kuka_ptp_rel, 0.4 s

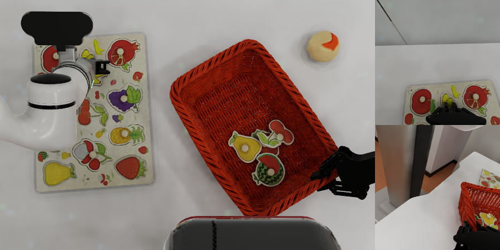R joints 15 76 -125 -72 -65 -73 40, 174 -174 80, -19 72 -67, 81 51 31, 14. L joints -50 -82 -16 -89 -28 53 88, 398 245 25, 40 12 -91, 0 -99 -13, 11. Camera 139 39 851, 17 2 -99, 1 -100 -2

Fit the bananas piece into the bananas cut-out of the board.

R: GRIP(10.2)
L: PTP_REL {A1 -0.19, A2 0.03, A3 -0.05, A4 0.04, A5 -0.13, A6 0.06, A7 0.15}
L: GRIP(25.9)
